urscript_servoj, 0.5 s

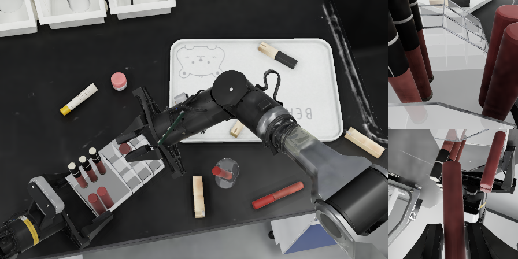R joints 26 116 -87 67 60 56, 338 64 181, -5 85 -53, -88 -29 -38, 17. L joints 10 118 -28 73 -63 -9, 312 167 27, 47 -78 -41, -85 -52 1, 93. Camera 0 8 968, 41 -7 -91, -17 -99 0
servoj([0.4619, 2.0308, -1.5218, 1.1684, 1.0550, 0.9813]) # right
rq_move(211) # right
servoj([0.1756, 2.0666, -0.4968, 1.2661, -1.0949, -0.1535]) # left
rq_move(13) # left

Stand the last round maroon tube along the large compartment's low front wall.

servoj([0.5455, 2.1266, -1.5667, 1.2888, 1.0946, 1.1360]) # right
rq_move(251) # right
rq_move(40) # left
